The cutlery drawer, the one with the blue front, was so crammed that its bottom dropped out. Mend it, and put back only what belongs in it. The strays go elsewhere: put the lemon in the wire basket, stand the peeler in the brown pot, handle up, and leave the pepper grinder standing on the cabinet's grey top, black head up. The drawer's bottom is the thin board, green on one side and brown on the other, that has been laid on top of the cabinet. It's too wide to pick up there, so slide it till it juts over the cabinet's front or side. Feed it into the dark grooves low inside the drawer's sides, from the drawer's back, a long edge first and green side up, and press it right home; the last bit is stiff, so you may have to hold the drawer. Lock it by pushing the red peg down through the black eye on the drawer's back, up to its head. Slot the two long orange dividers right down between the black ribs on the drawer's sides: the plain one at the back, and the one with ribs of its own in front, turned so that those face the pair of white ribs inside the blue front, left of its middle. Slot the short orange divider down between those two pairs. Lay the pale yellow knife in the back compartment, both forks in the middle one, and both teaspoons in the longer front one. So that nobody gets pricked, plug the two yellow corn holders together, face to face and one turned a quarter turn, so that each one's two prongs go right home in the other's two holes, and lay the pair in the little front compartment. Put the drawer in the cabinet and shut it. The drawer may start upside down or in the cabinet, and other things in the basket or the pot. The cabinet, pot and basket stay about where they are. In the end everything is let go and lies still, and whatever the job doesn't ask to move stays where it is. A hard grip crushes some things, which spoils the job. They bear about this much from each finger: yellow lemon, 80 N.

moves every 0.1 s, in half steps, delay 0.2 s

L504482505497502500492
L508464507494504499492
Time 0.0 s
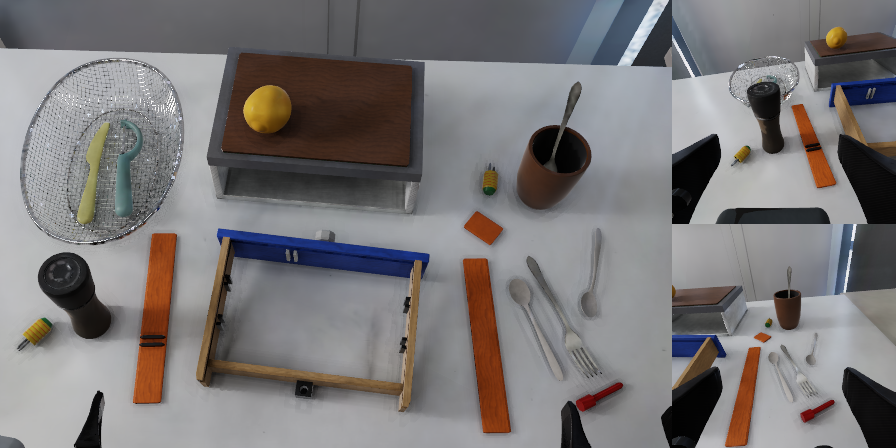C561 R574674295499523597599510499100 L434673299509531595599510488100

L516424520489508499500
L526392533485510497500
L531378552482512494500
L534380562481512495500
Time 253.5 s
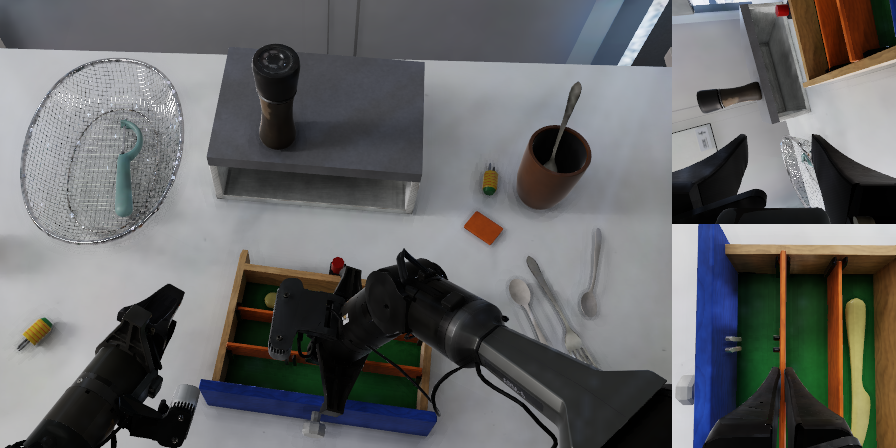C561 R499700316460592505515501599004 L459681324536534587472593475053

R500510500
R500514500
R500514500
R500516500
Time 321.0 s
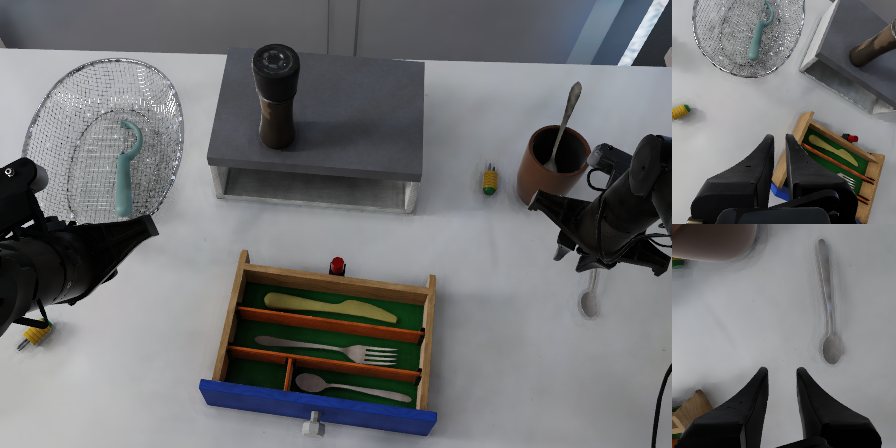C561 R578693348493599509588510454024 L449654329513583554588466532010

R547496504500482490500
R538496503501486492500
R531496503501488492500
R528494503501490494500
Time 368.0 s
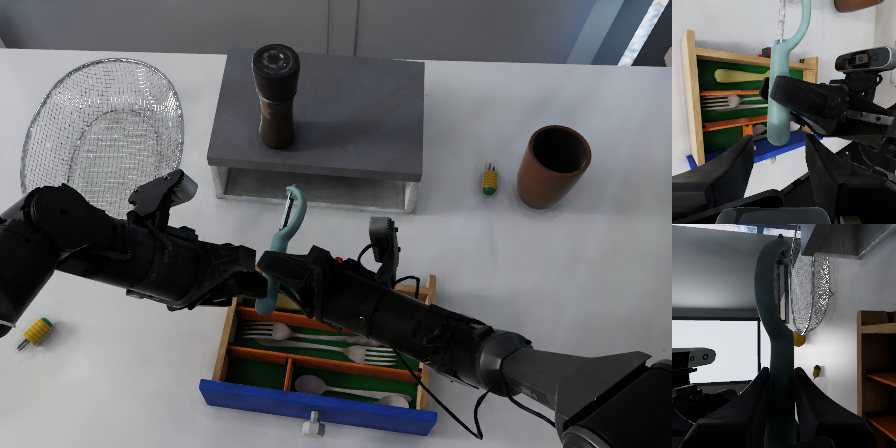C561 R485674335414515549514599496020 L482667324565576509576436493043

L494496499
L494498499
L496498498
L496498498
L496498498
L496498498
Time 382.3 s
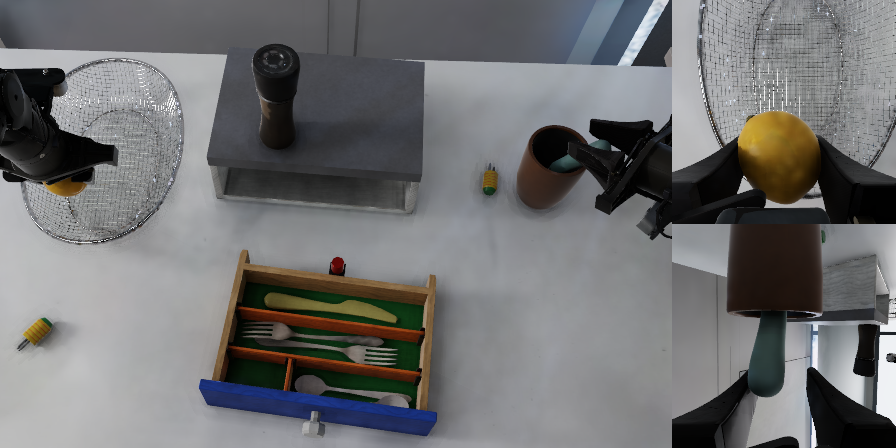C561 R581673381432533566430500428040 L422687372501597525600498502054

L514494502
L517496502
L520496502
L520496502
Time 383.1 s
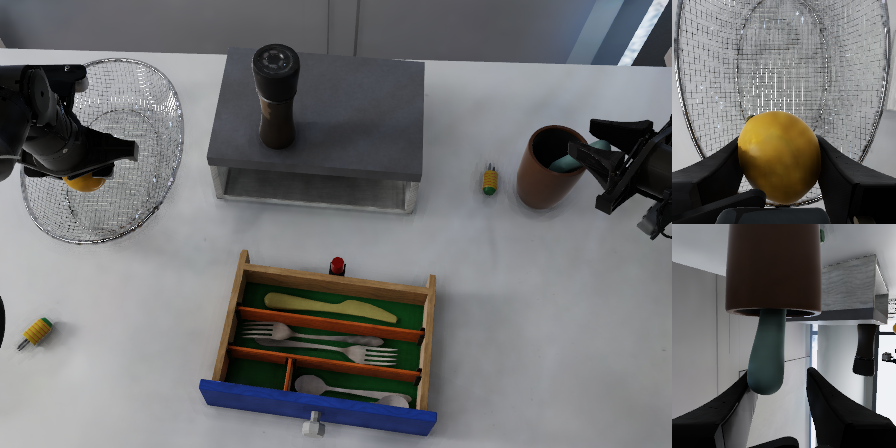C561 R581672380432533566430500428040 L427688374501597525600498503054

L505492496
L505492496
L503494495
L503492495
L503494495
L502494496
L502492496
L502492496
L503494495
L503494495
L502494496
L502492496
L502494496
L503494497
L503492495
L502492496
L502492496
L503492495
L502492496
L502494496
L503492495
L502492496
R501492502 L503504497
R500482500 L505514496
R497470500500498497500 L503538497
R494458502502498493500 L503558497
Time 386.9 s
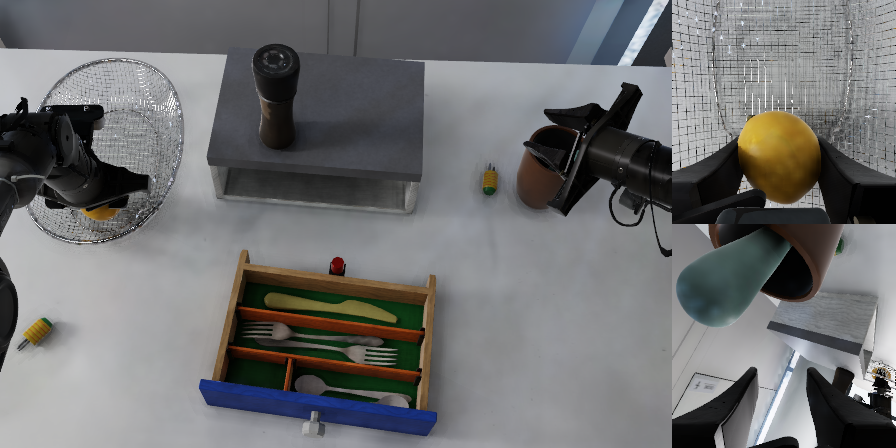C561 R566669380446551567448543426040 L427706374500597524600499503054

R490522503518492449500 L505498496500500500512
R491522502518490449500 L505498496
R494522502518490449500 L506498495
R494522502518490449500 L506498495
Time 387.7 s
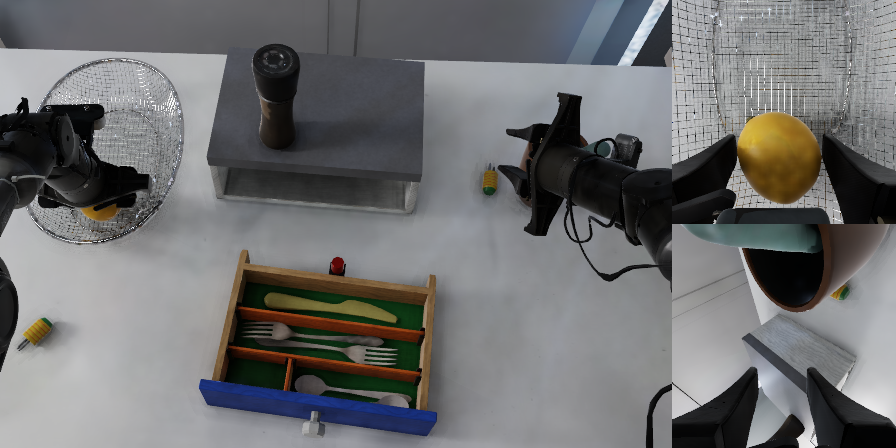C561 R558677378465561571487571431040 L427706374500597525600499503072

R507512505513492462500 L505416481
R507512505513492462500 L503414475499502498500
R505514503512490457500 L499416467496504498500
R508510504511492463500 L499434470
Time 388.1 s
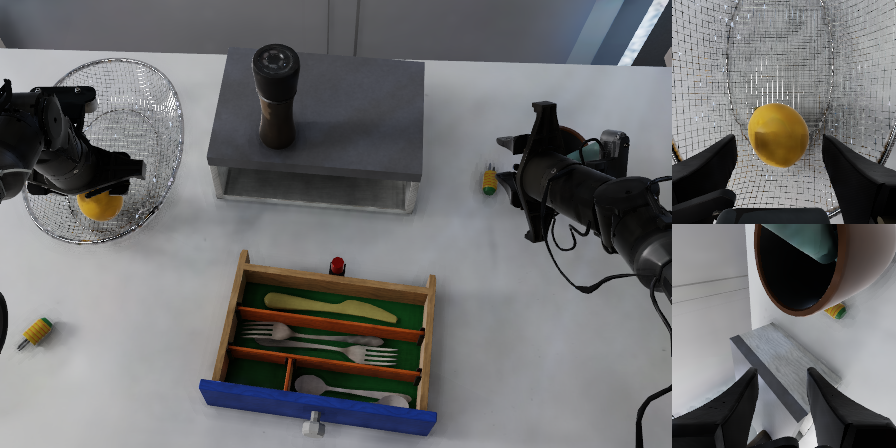C561 R557680377473564572507576436040 L427694373501597526600498503072

R508510504512492460500 L488460450491514502500
R508514504513490456500 L479484432488526504500
R510514502514488453500 L472506414484536505500
R510516502512488452500 L472520404481540505500
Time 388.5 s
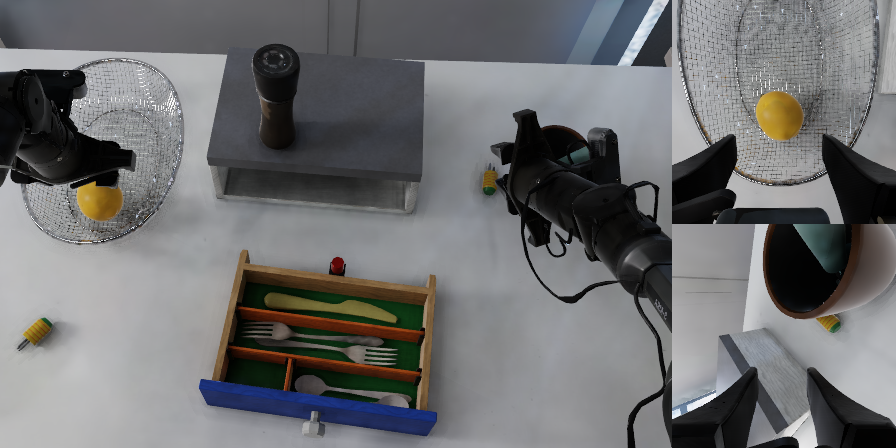C561 R557683377481565574524576440040 L427685369501597525600500497072

R508512504510492464500 L481518425484530503500
R511512504510492464500 L482518427484530503500
R511516504510492461500 L479518422484532503500
R511516504508492465500 L483514431486528501500
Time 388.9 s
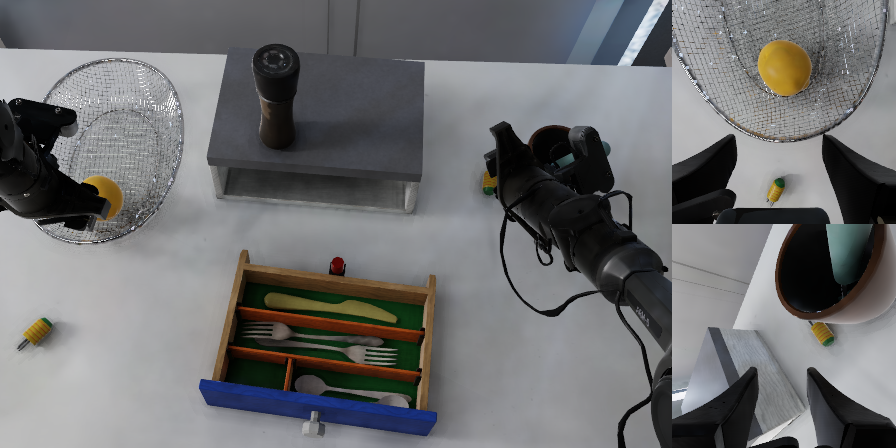C561 R556686376488564576545572447040 L422687356502599516597502476072

R511518504508492463500 L481516428486530501493
R511524504507490458500 L480518421484532503493
R511522504505492465500 L482516430486528501486
R511522504507492464500 L481516431487528503486
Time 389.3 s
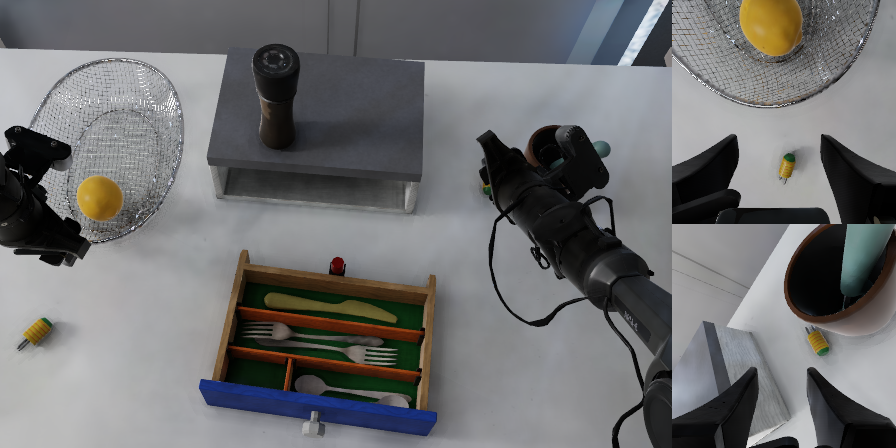C561 R556687376495562578559565452040 L418689346502600509592502460068

R511520504507490464500 L480514434487528503486
R511520504507492464500 L481514435488526504486
R510522502506490459500 L483512444490522503490
R510522502507488454500 L485510453490518503500
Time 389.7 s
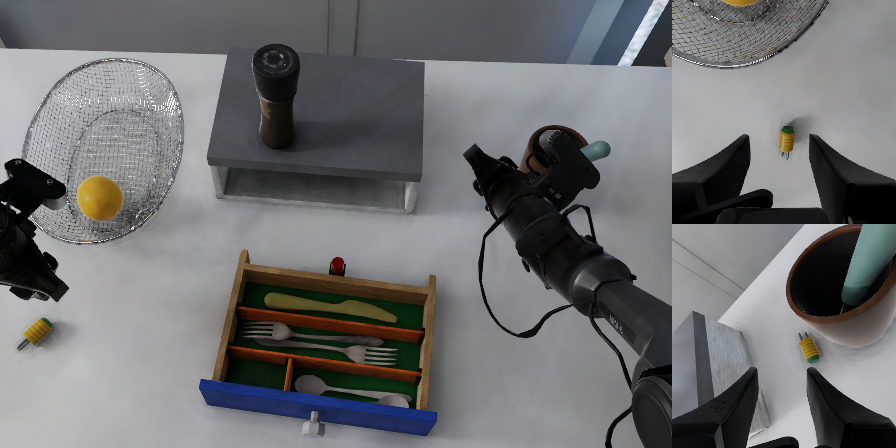C561 R556690375500560580571556458040 L416692336502600503584500446047

R510518502504492463500 L489506468494512502500
R511520504506490462500 L494502479496506501500
R510522502505490458500 L499500486
R510524502505488452500 L498500488
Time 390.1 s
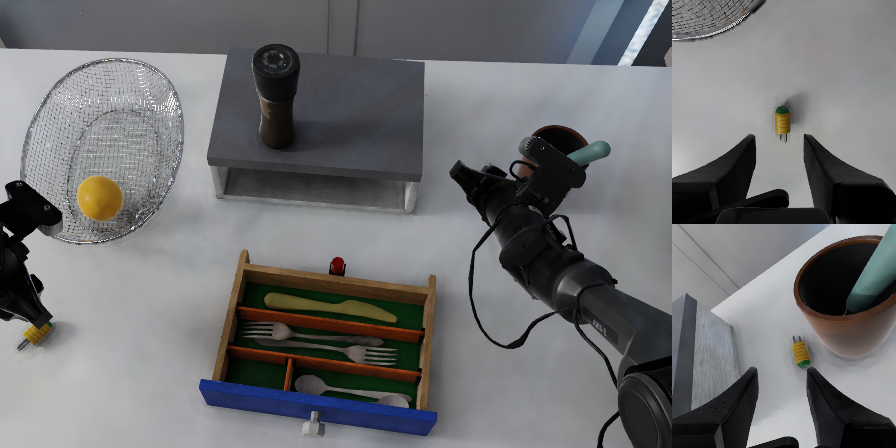C561 R556693375506558582583542464040 L413693330501600499578499438040

R508522501506486449500 L498500488
R510516502506490462500 L498500488
R507516502506490462500 L498500488
R508516504506490459500 L498502488
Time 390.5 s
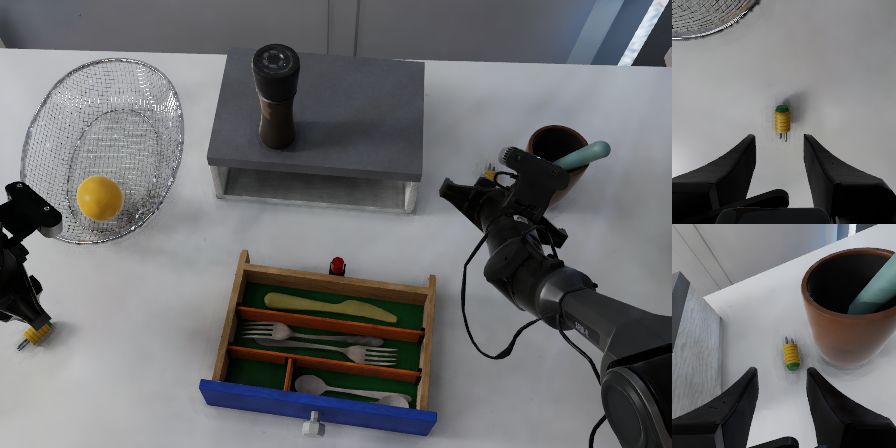C561 R556696374511554583593525471040 L413693330501600499578499437040

R507514502505492465500 L500502490
R507512502505492471500 L501502492
R504508502504494476500 L502500493
R505506503503496482500 L501500494
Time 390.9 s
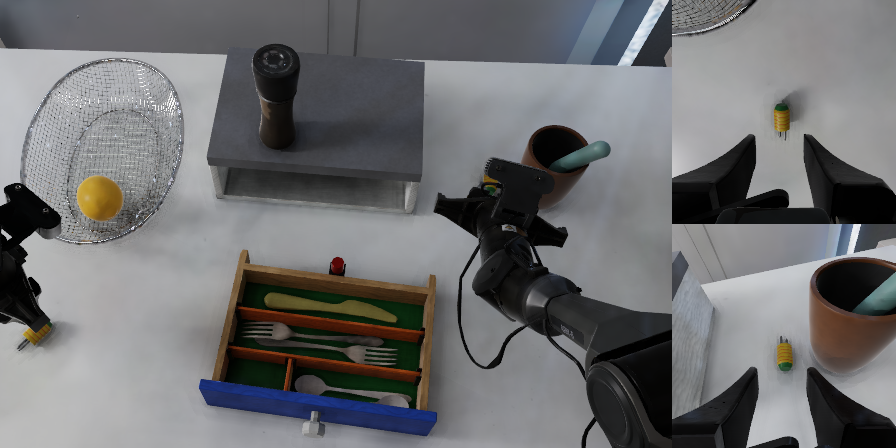C561 R557698374515551585597510477040 L413693329501600498578498437040

R505504503503498488500 L501500494
R505504503502498490500 L501500494
R507504505502498490500 L501500494
R507504505502500490500 L501500494
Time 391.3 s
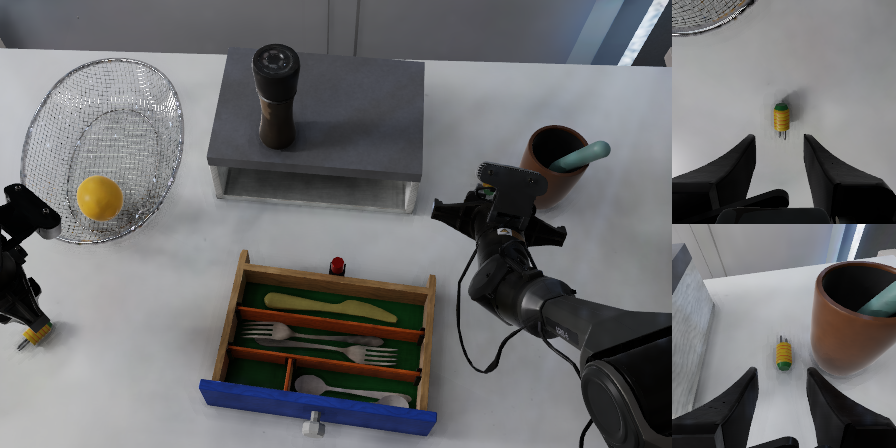C561 R557699373516550585598505479040 L413693329501600498578498437040

R507504505504500492500 L501500494
R507504505502500493500 L500502497
R507502505502502493500
R508502504502502493500
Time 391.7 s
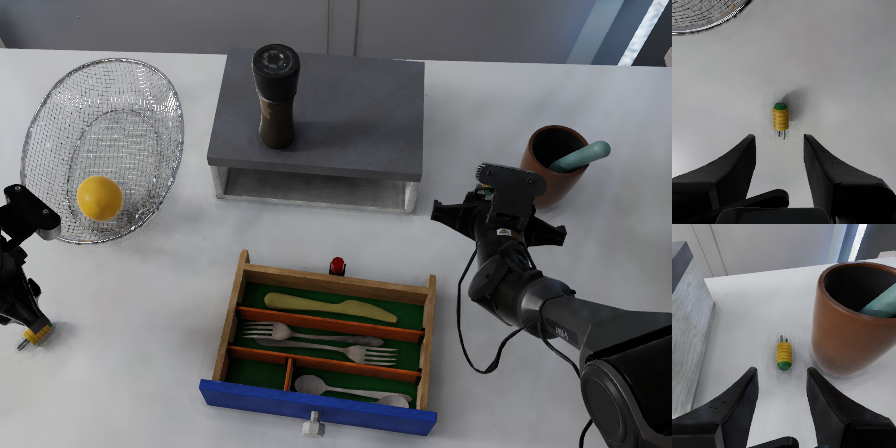C561 R557699374515550585598504480040 L413693329501600498578498437040

R507502505502502493500
R505502503502502493500
R507502505503502495500
R507502505503502495500
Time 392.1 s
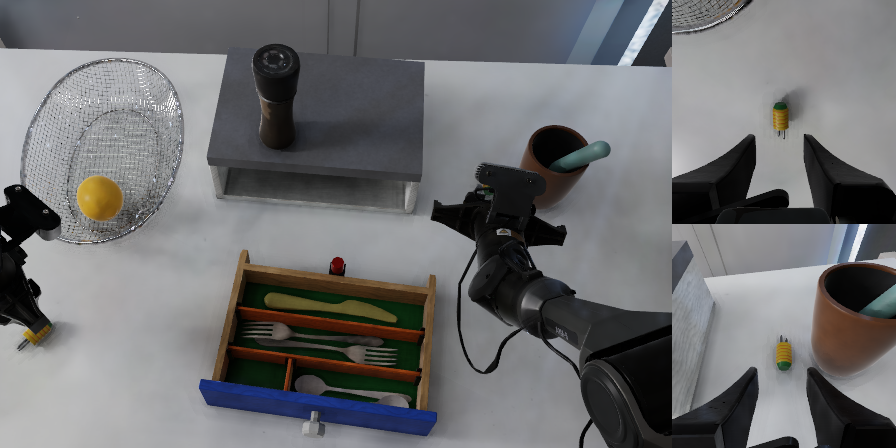C561 R557699373516550585598504480040 L413693329501600498578498437040

R507502505503502495500
R507502505503500495500
R507502505503502495500
R507502505503502495500
R508502504502502493500
R508502504502502493500
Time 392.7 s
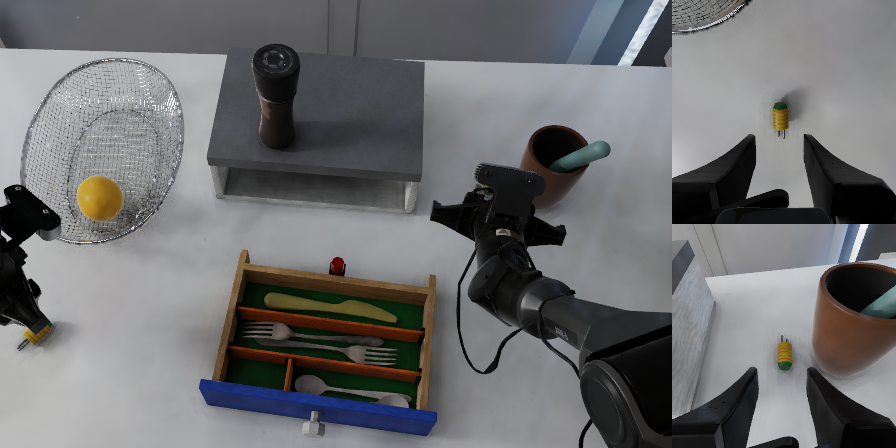C561 R557699373515550586598504480040 L413693329501600498578498437040

R508502504503502495500
R508502504503502495500
R508502504503502495500
R508502504503502495500
R508502504503502495500
R508502504503502495500
R509510511503502495500 L500510500
R509516518503502495500 L500522500
R510532535 L499546498500498500500
R513540551 L497568503501496502500
R515544557 L498578504503494500500
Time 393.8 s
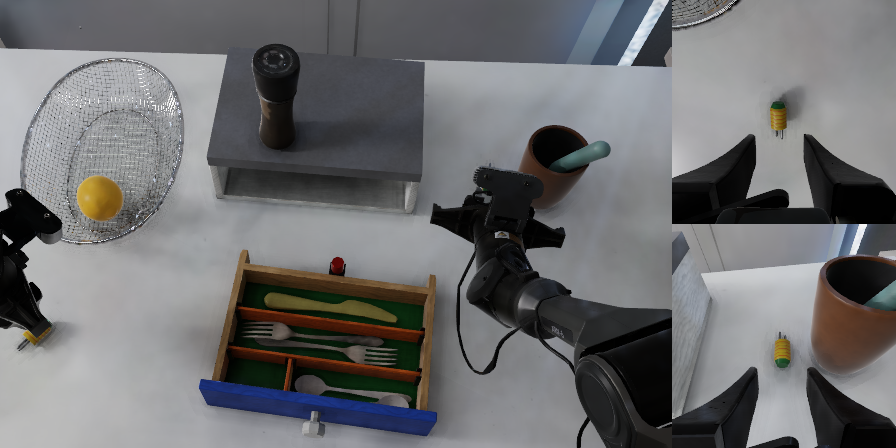C561 R557702374516550585598502480040 L413695328501600497578498437040

R517544556505502496500 L498580504503494500500
R513536546506500498500 L499566506
R510526535506500498500 L498552507
R508514527506500498500 L499534506
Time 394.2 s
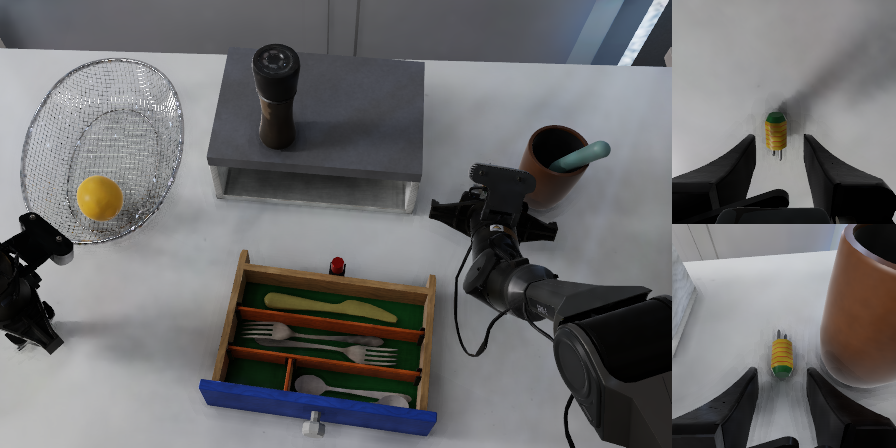C561 R559711381517550585598502480040 L413707327501600497579498439040

R505506522506502498500 L499522506
R505502516 L501512504
R506502511 L501506504
R506502508 L503504503502498499460
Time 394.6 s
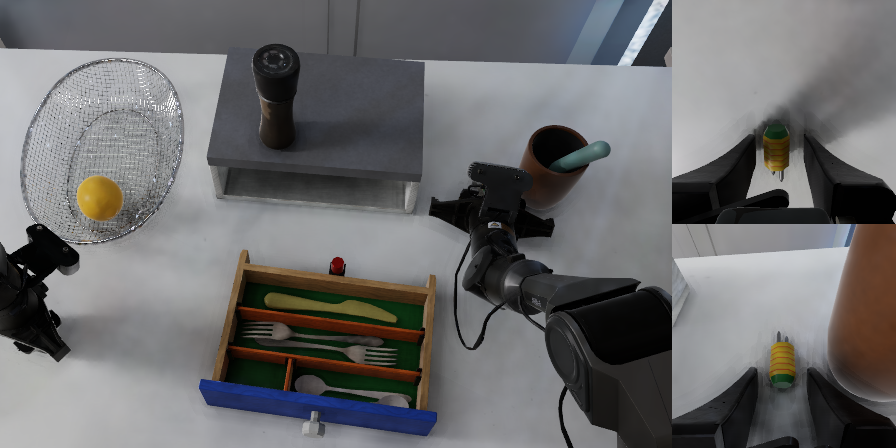C561 R559714384516549586598502480040 L413712327500600498579498439040

R505502506 L503502503502498499460
R505502506 L503502503500498500475
R505502506 L503502503500498500481
R505502506 L503502503500498500481
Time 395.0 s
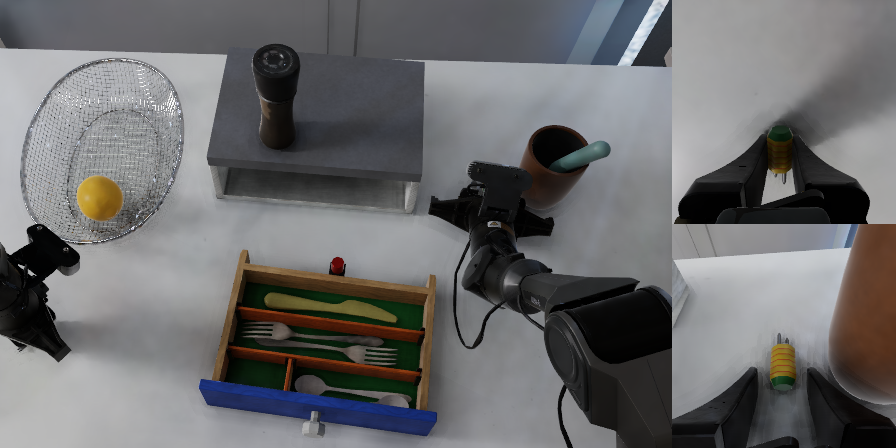C561 R559714384516549586598502480040 L413713328500600498579499439019

R505502506 L503502503500498500481
R505502506502502499460
R504502505502500499460
R504502502500500500475
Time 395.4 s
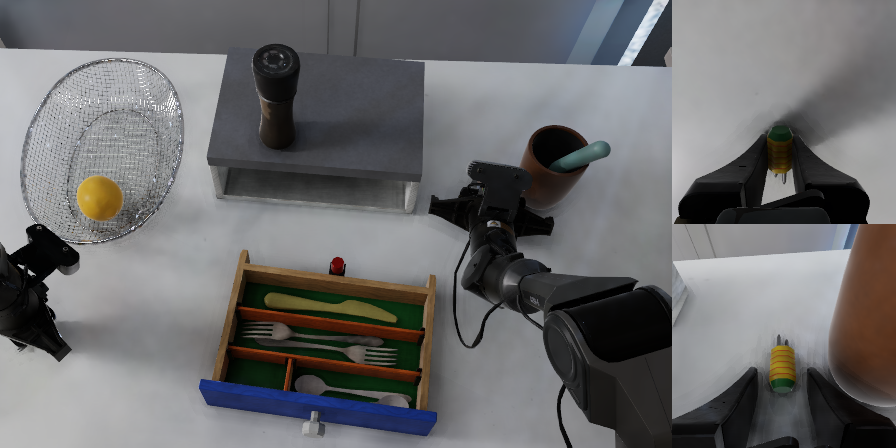C561 R559714385517548586598501480033 L413713328500600498580499440019

R503502500500500500482
R503502500500500500482
R503502500499500498482
L501490502
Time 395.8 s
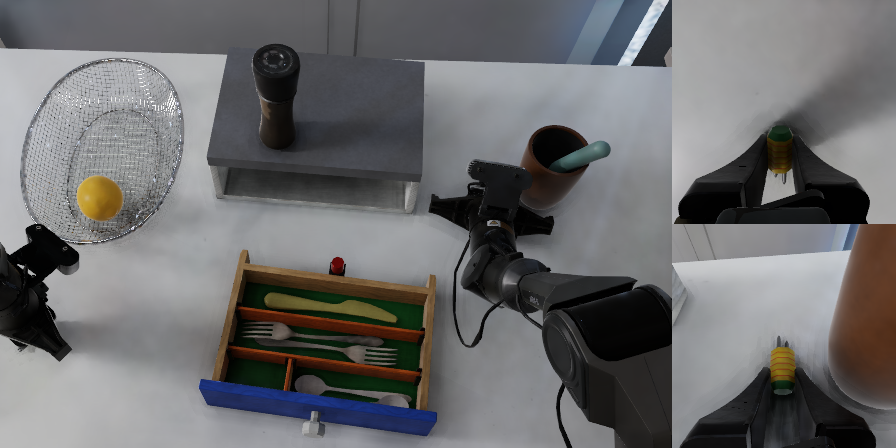C561 R559714385517548586598502480020 L413713328500600498580499440019

L500476500
R503490500 L507450502500498497490
R503478500 L512426503
R499450496 L537418508501490494490
R497424493 L564424513500482490490
R488418482503494497490 L584444515500476487490
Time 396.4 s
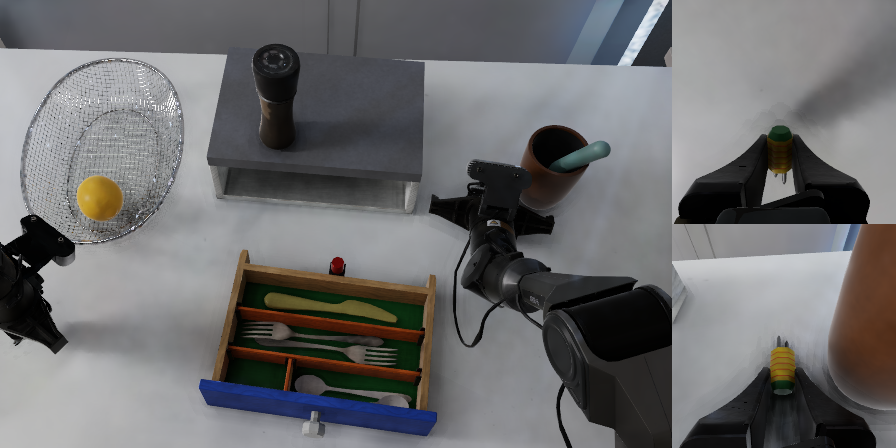C561 R560713385517548586598500480020 L413707328501600497581498441019

R481428469502490493490 L592456516499474486490
R470444460500488490490 L593464517499474486490
R460456447498484488490 L593466517500472484490
R453462438498482488490 L593470517499472483490
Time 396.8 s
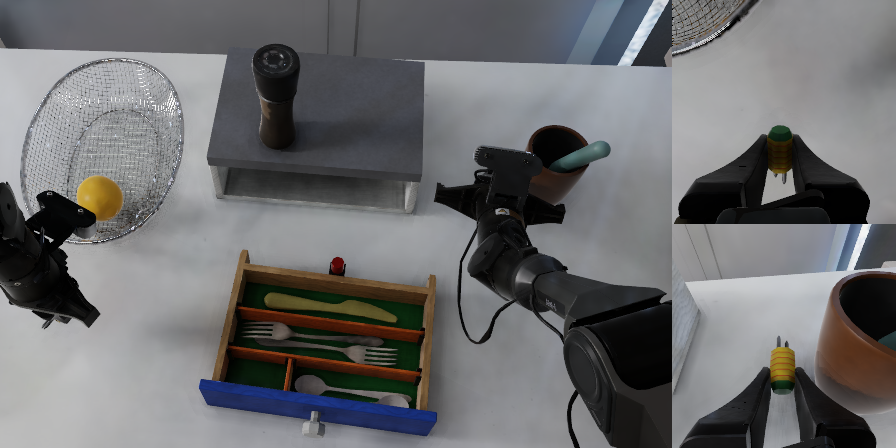C561 R559702383517547586598499481020 L425699331506600497587493451019

R452464431499480486490 L593470517497472484490
R467470452501484489490 L566478511498482488490
R468468454503486488490 L566478509498482488490
R465466446504484486490 L573478511497480487490
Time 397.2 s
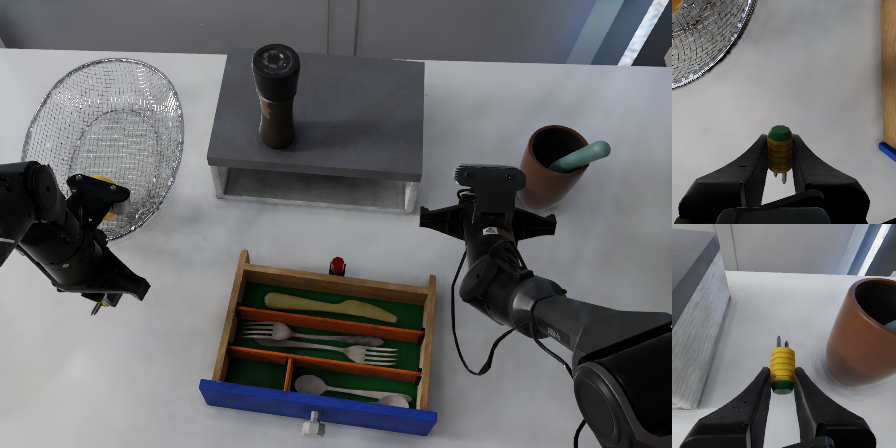C561 R552698373511549587599493491020 L439696335513599498593487465019

R457462434505480483490 L588474514496474485490
R468468451504486489490 L566478509497482487490
R468468451504486489490 L566478509497482487490
R468468444504486486490 L574476512497480487490
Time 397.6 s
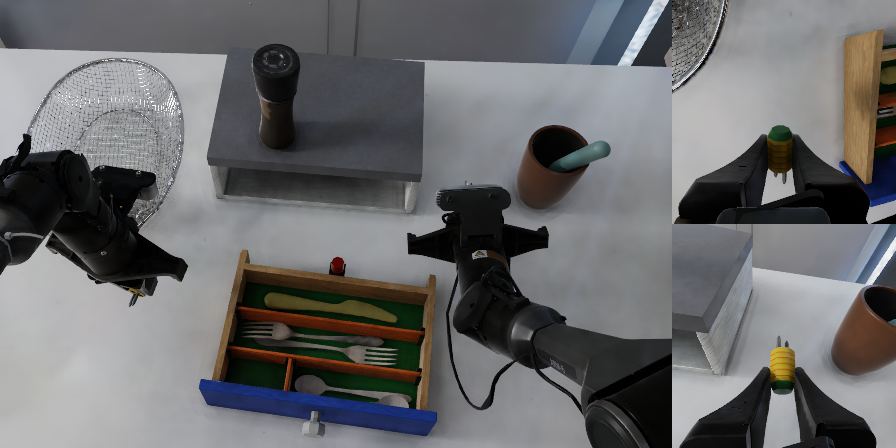C561 R546695364507548587599486500020 L450694338518598498595482476019

R461464432503482485490 L589472516499476486490
R470472450503486488490 L569476509498482488490
R470472450503486488490 L566476509498482488490
R469470443503486488490 L574474512497480487490
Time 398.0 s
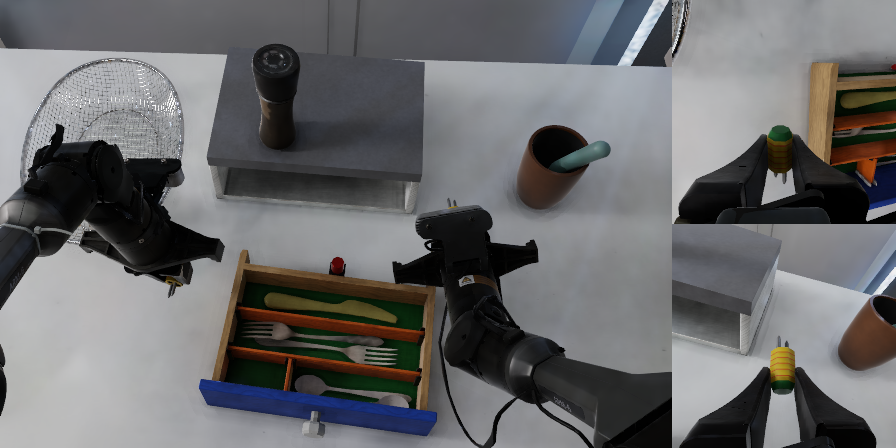C561 R540692355502548588597479509020 L461691340523597500596477487019

R462466430503484485490 L587472515497476484490
R473474450502488490490 L566476509497482487490
R473474450501488489490 L566476509498482488490
R469472443503486488490 L574472512499480486490
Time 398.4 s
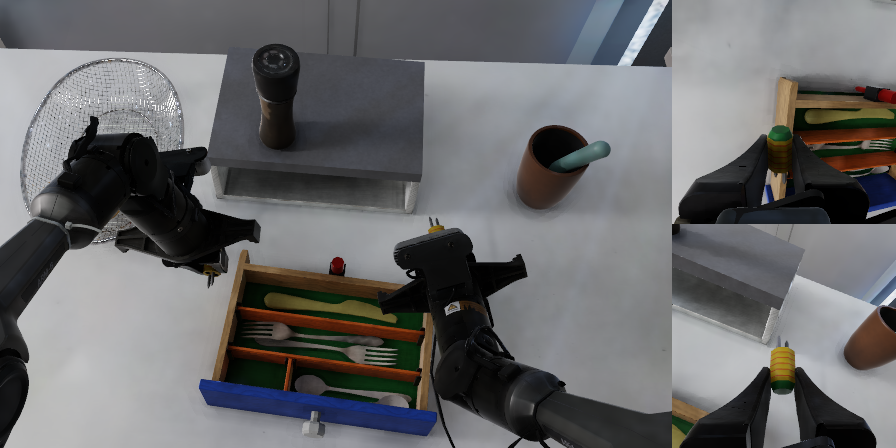C561 R534688346497547588594472518020 L471689343528596501596472499019

R462468430502482483490 L589470516497476484490
R474476449501488489490 L566474509498482488490
R477478452501488489490 L567474510500482487490
R476478448501488489490 L574470515500480487490
